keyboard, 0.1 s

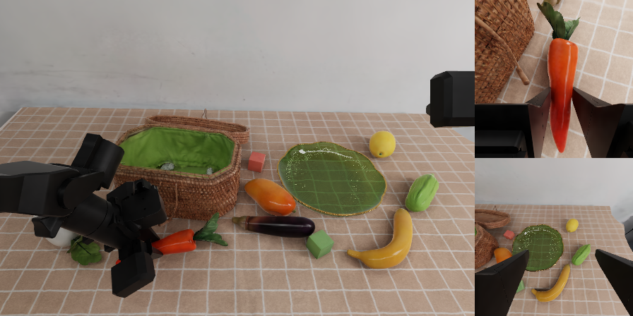R 322 207 358, -3 63 78, 100 -1 4, 86. L -135 470 302, 45 86 23, 34 7 -94, 24. Camera 511, 2 65 76, 100 -3 0

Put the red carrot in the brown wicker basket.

L> d4 r24 s3 e3 j1 x5
